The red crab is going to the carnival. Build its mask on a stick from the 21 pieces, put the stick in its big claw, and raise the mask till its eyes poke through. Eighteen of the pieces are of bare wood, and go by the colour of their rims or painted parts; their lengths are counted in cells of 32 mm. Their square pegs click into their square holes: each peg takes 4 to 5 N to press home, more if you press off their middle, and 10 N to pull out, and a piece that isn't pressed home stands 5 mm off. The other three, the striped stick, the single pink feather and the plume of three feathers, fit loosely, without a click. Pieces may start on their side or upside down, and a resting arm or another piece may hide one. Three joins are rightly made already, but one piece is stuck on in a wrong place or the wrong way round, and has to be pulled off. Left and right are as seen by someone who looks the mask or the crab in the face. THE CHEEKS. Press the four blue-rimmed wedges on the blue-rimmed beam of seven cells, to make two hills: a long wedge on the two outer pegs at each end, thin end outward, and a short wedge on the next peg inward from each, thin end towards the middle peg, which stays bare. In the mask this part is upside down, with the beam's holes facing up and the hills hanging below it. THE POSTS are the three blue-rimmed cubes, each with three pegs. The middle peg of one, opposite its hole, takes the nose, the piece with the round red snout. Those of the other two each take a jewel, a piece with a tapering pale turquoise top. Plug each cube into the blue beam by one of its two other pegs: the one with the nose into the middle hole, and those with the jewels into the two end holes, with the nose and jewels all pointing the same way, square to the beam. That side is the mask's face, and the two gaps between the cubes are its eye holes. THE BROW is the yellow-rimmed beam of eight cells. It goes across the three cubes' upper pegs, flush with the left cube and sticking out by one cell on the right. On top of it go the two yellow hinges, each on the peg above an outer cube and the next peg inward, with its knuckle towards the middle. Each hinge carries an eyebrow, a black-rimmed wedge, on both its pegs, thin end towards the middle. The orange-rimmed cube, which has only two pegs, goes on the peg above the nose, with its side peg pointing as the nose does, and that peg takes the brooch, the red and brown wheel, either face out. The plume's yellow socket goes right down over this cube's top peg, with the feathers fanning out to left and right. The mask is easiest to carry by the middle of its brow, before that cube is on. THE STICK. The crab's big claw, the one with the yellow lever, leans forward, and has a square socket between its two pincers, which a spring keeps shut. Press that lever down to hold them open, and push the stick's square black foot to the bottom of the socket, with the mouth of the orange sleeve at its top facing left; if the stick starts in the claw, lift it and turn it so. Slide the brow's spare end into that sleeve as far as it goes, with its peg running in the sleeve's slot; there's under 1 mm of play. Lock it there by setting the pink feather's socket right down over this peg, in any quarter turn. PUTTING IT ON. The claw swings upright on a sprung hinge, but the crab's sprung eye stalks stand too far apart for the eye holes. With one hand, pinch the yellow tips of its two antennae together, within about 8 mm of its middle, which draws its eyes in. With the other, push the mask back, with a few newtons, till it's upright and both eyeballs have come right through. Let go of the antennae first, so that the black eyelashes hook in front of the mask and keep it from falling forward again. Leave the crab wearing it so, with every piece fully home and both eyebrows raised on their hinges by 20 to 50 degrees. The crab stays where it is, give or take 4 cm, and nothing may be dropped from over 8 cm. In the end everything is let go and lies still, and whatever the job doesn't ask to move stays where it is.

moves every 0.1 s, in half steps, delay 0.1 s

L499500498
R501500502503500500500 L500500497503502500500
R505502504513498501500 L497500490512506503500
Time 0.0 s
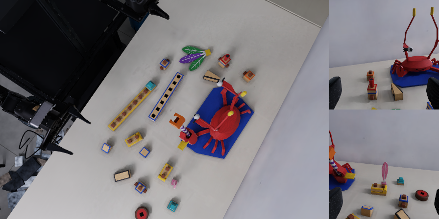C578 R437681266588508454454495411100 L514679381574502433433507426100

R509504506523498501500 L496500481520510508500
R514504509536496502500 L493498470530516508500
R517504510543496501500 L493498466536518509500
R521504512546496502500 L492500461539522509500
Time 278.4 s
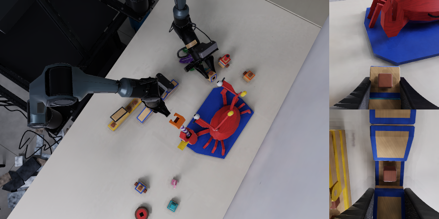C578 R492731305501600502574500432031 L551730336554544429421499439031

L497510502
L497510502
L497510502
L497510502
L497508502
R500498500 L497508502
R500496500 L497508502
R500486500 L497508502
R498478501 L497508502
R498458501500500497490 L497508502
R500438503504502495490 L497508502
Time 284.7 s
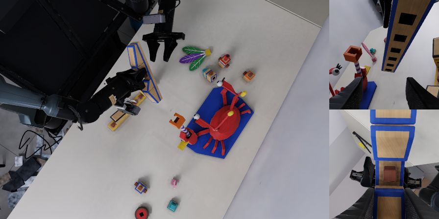C578 R484679321559539571425560530031 L497686333482520404419552525051

R500496497 L469464498489520485500
R499496498 L473464497489516488500
R499496498 L475466493489514491500
R499496498 L477466489490512493500
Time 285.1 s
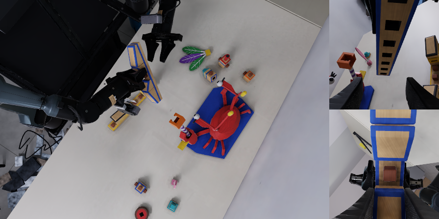C578 R484679321559539570425560530031 L494686333478521405423556531051

R499496498 L479470488490510493500
R499496498 L485474489491508494500
R499496498 L490476493490506497500
L494472495490504497500
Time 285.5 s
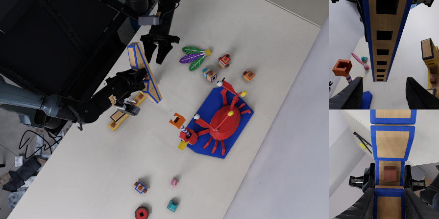C578 R484679321560539570426559530031 L492685331474522406425557534051

L495470496489502498500
L496470498489502498500
L496470498489502498500
L496472498489502498500
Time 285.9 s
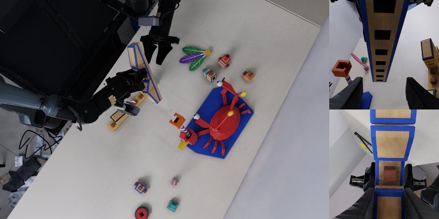C578 R484678321560538570426559531031 L492686331474522406425557534051

L494472499490502497500
L494472499490502497500
L496472501489502498500
L496470501489504498500
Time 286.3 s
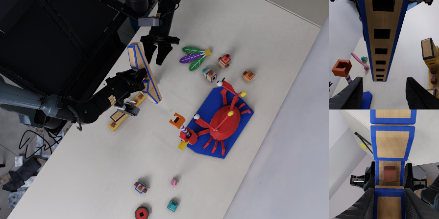C578 R484678321560538570426559531031 L492686330474522406426558534051

L496470501489504498500
L496470501490504500500
L493470500490504500500
L493468500490504500500
L491464494487504499500
L487460489484504499500
L482458476483504500500
L482458464480502500500
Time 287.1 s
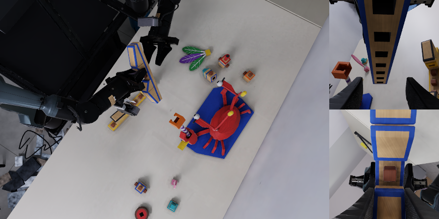C578 R484678321560538570426559531031 L491685329473520406426558533051

L487462472484500499500
L491468474486500498500
L493472473489500498500
L492472471489502498500
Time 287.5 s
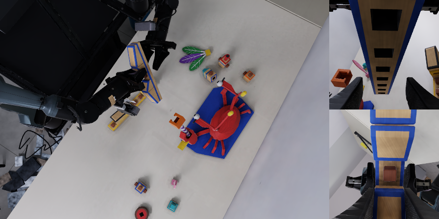C578 R484678321560538570426559531031 L489684325474518405426559532051

L494470477489502498500
L493470480487502499500
L494470482487502499500
L493468480487502499500
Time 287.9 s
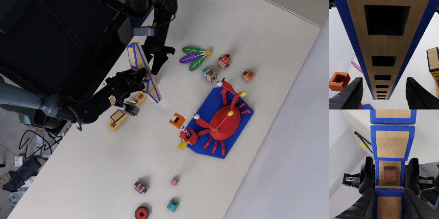C578 R484678321560538570426559531031 L488685321473518405426559532051

L494468482489500498500
L494466485489500498500
L496468488489500498500
L497466492487502499500
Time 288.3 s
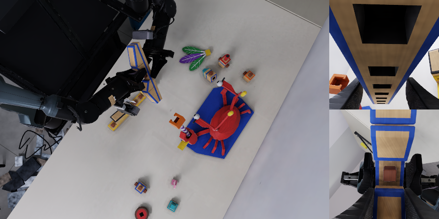C578 R484678321560538570426559531031 L487686319474519405426559532051

L498466494487502499500
L498464497487502499460
L496462498486502498460
L496462498486502498464
